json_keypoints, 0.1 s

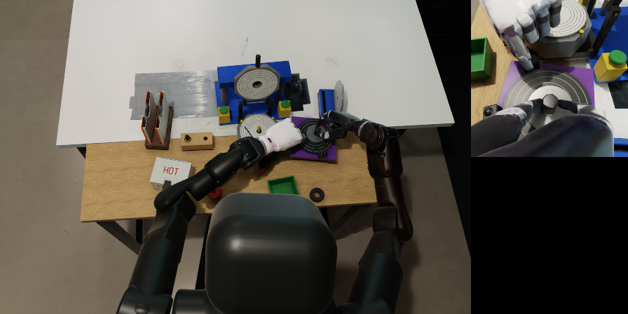R 551 -190 92, -6 69 -72, 100 8 0, 17, tips -19 88 180, -20 125 190, -27 87 128, -44 92 126, -64 97 121. L 509 -128 73, 18 -32 -93, 49 -79 37, 18, tips -2 106 162, -4 149 168, 13 111 115, 30 104 112, 46 110 111. Camera -16 42 1180, 40 1 -92, 5 -100 1
{"right": {"points": [558.0, -273.3, 178.7, 532.4, -191.7, 92.5, 569.2, -188.6, 92.4], "thumb": [-19.3, 87.9, 180.2], "index": [-19.9, 125.2, 190.0], "middle": [-26.7, 86.8, 127.7], "ring": [-44.2, 92.0, 125.5], "little": [-63.9, 96.9, 120.8]}, "left": {"points": [487.7, -89.3, 184.2, 518.5, -142.6, 79.5, 500.2, -112.8, 65.7], "thumb": [-2.1, 105.9, 162.5], "index": [-3.5, 149.5, 168.0], "middle": [12.7, 111.1, 115.0], "ring": [29.8, 104.4, 112.1], "little": [45.8, 109.8, 111.5]}}

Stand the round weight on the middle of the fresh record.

{"right": {"points": [553.1, -274.7, 161.9, 533.5, -193.8, 74.9, 553.4, -192.3, 74.1], "index": [-19.9, 124.7, 189.9]}, "left": {"points": [487.7, -89.5, 184.3, 514.3, -135.6, 76.3, 504.6, -119.8, 69.0], "thumb": [-2.2, 105.7, 162.5], "index": [-3.5, 149.3, 168.0]}}
